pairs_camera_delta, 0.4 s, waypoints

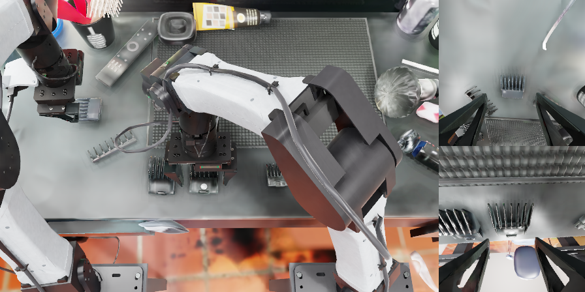R -30 60 688, 3 68 73, 100 -2 -2, 75. L -280 -89 722, -2 39 92, -6 -92 39, 79. Camera 701, 1 -34 -94

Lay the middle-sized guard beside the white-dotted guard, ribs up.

R: position x=-6 y=-16 z=-25 rotation rx=+1.5 ry=-1.2 rz=+0.4 grip=+1 | L: position x=+1 y=-4 z=-7 rotation rx=+1.5 ry=-0.1 rz=+0.8 grip=-1
